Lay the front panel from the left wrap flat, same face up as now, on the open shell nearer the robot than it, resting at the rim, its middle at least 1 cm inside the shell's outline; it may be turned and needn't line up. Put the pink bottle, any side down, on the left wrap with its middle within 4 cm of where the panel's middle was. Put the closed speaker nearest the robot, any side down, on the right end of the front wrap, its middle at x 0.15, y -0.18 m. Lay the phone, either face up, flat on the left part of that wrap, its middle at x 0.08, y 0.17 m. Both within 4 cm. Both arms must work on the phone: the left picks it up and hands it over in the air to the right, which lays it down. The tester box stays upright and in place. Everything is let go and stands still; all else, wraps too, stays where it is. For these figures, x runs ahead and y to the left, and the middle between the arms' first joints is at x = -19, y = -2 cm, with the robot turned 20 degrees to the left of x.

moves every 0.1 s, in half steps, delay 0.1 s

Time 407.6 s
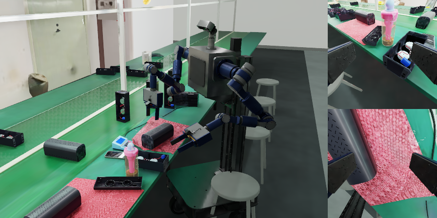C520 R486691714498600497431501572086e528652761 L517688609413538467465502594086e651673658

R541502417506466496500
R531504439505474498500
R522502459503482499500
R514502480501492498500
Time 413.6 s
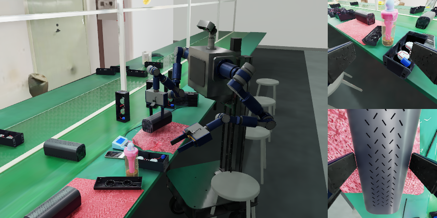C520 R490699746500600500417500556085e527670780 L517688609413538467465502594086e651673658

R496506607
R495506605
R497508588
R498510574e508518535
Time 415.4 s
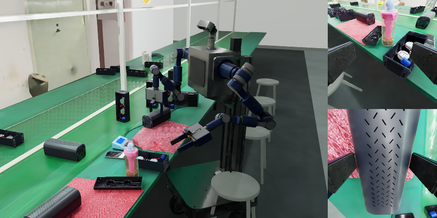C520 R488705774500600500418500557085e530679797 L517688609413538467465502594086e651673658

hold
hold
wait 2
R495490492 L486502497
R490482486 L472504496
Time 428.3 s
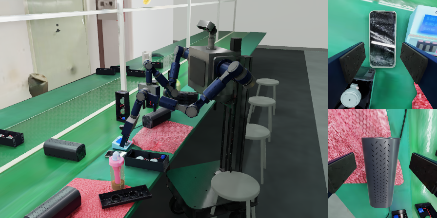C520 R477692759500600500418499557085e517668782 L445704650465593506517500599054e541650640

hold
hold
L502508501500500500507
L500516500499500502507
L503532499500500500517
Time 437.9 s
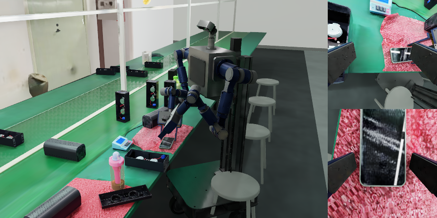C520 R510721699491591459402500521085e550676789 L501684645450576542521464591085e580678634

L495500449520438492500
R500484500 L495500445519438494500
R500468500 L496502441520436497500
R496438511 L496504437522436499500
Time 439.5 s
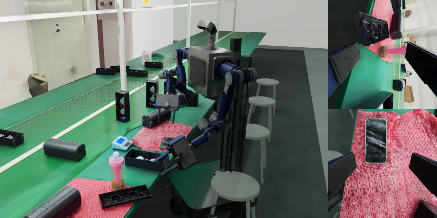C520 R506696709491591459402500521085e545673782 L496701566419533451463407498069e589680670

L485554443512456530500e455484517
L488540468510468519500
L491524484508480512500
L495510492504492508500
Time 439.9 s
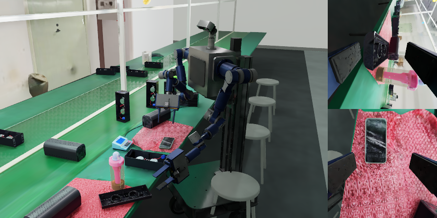C520 R506696709491591459402500521085e545673782 L494710558429525434481403484069e583677672

hold
hold
hold
hold
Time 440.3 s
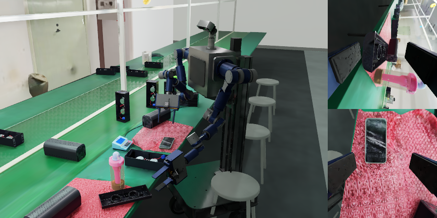C520 R506696709491591459402500521085e545673782 L493710558428524435482403483069e586679667

L496512494493502506500
L492526488487504512500
L482540479480508518489
L490528481486506514489
L494534476482506513500
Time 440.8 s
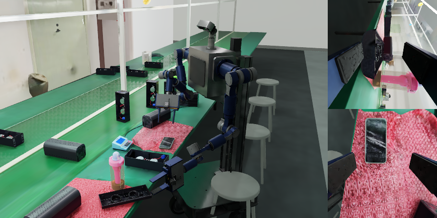C520 R506696709491591459402500521085e545673782 L491717555424509435493400494059e599684647

L469526469487504512494
L464510459490504503494
L464498472497502503495
L472498479
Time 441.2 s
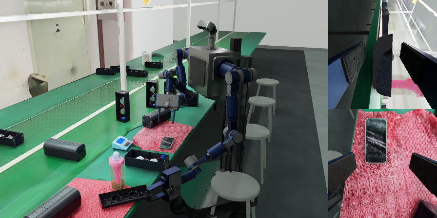C520 R506696709491591459402500521085e545673782 L483721548422501437499400500050e597681629

L485498488500500500460
L497496497500500500460
L500500500500500500474
L499500502500500500474
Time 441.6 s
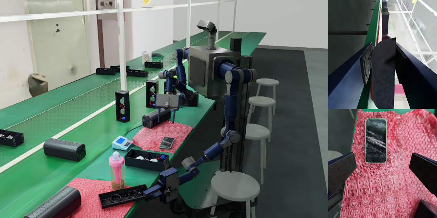C520 R506696709491591459402500521085e545673782 L482720547422501437499400500027e595680627

L497498501500500500474
L500484500
L500468500
L500466500
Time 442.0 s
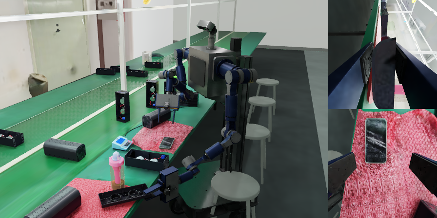C520 R506696709491591459402500521085e545673782 L482716547422501437498400501027e596681628

L500468500
L502482501
hold
hold
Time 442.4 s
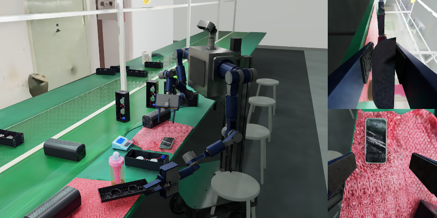C520 R506696709491591459402500521085e545673782 L482712547422501437498400501027e598682631

hold
hold
L515496506
L529492509
L560488518
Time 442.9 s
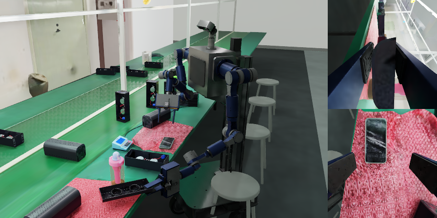C520 R506696709491591459402500521085e545673782 L485711548422501437499400501027e603683634

L585480525
L598478530499500502490
L603478534
L589478554500512500490
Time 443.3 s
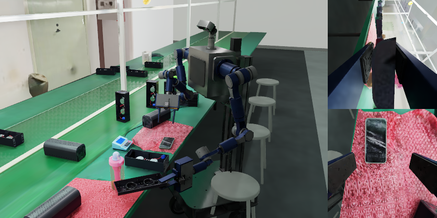C520 R506696709491591459402500521085e545673782 L504706554422499437500400501027e622682640

L574476572500520500490
L541480592499532497490
L513484609501542498490
L494486613499544497490
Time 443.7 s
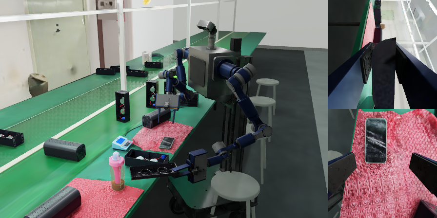C520 R506696709491591459402500521085e545673782 L514700574410499457501400500027e643674635

L480486612499546497490
L477486609498546499490
L480488606498544499490
L485498582498534499490
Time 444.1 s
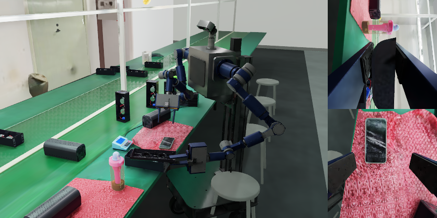C520 R506696709491591459402500521085e545673782 L509697598401500490500400500027e649665617

L487508557498524499490
L493526530500514500490
L497538508
L497532501
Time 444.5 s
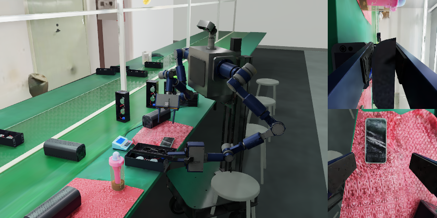C520 R506696709491591459402500521085e545673782 L508704605400500501500400501027e645662608

L497520501
L500508500
hold
hold
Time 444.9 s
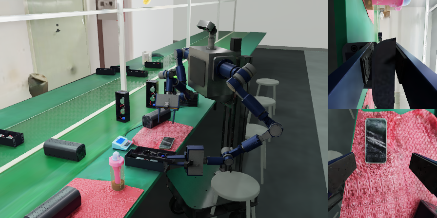C520 R506696709491591459402500521085e545673782 L508705605400500501500400501027e644663608

hold
L500502500500500500540
L500500500500500500540
L500500500500500500528
hold
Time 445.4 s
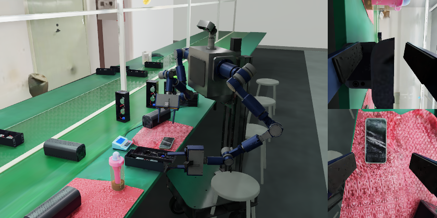C520 R506696709491591459402500521085e545673782 L508705605400499501501400501066e644662608

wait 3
L511500498
L525500496
L547500494
L564498489
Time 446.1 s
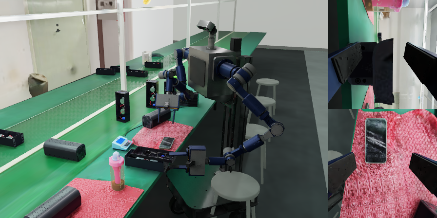C520 R506696709491591459402500521085e545673782 L515705604400499501501400501066e648659607

L563486491
L556472493
L540476496
L527482497
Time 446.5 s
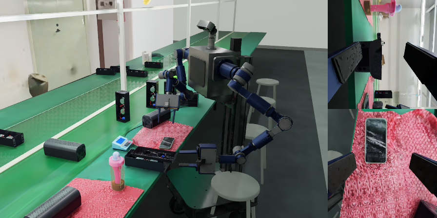C520 R506696709491591459402500521085e545673782 L525700602400499501501400501066e655652607

L513490499
hold
hold
hold
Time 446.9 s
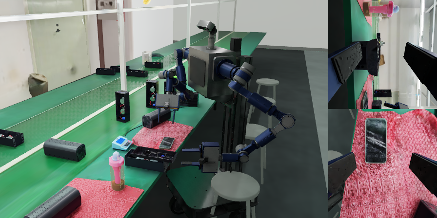C520 R506696709491591459402500521085e545673782 L526699602400499501501400501066e657650606

hold
hold
hold
hold
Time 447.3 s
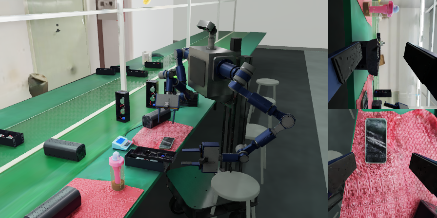C520 R506696709491591459402500521085e545673782 L526699602400499501501400501066e657650606

hold
hold
hold
hold
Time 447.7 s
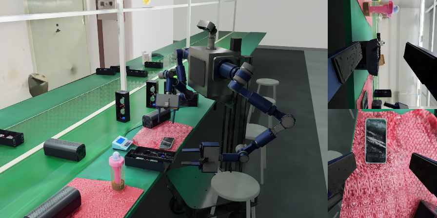C520 R506696709491591459402500521085e545673782 L526699602400499501501400501066e657650606

hold
hold
hold
hold
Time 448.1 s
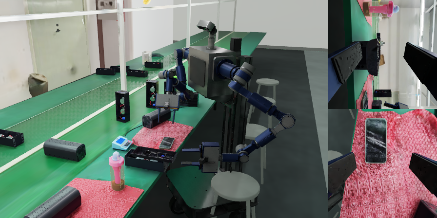C520 R506696709491591459402500521085e545673782 L526699602400499501501400501066e657650606

done
